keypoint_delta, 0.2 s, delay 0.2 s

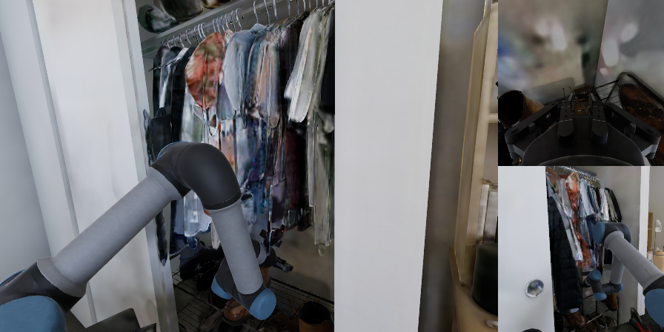R 108 550 843, 64 61 47, 55 5 -83, 32. Camera 496, -1 18 98, 100 6 0

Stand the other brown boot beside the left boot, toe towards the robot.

R526494427563504402508500393
